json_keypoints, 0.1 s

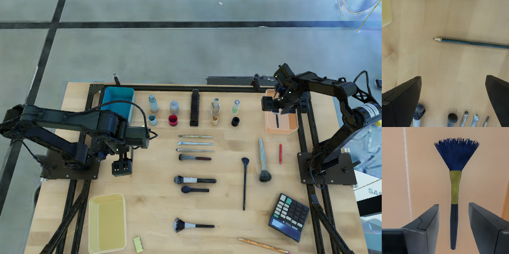R 238 -343 32, 0 5 -100, -2 -100 -5, 27. L -6 255 167, 0 0 -100, 99 17 0, 60. Camera -297 22 1046, 41 1 -91, 2 -100 0
{"right": {"points": [237.1, -348.8, 151.6, 238.2, -320.1, 32.7, 237.3, -366.7, 30.6]}, "left": {"points": [-5.9, 254.9, 286.7, 33.6, 261.5, 166.7, -45.2, 247.8, 166.7]}}

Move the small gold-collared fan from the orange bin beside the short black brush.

{"right": {"points": [237.4, -348.8, 140.0, 238.7, -320.3, 21.1, 237.7, -366.4, 19.1]}, "left": {"points": [-5.8, 254.6, 286.5, 33.6, 261.5, 166.5, -45.1, 247.8, 166.5]}}
